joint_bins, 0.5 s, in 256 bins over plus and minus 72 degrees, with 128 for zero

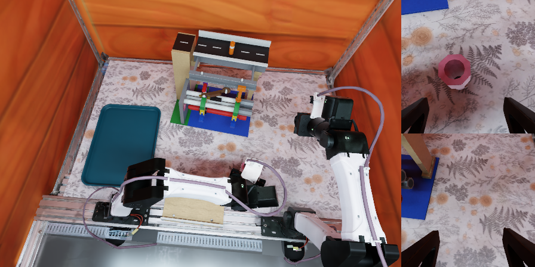R joints 2 62 67 -51 0 0, 309 -306 253, 69 0 -73, 0 -100 0, 59. L joints -85 115 87 -41 -40 -60, 150 -138 104, 65 -23 -72, -31 -95 2, 69. Camera -135 19 940, 47 2 -88, 8 -100 2

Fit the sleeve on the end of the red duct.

128 128 128 128 128 128 168 128 127 127 129 128 129 197
